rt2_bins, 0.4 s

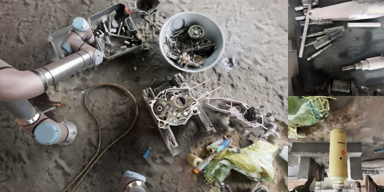R 427 -495 163, 31 85 -42, -94 34 0, 87. L 518 550 34, 0 0 -100, 49 87 0, 40. Camera 374 -68 1097, 14 15 -98, 71 -71 0

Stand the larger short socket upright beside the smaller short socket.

0 128 128 128 128 128 128 1 129 128 129 128 128 128 255
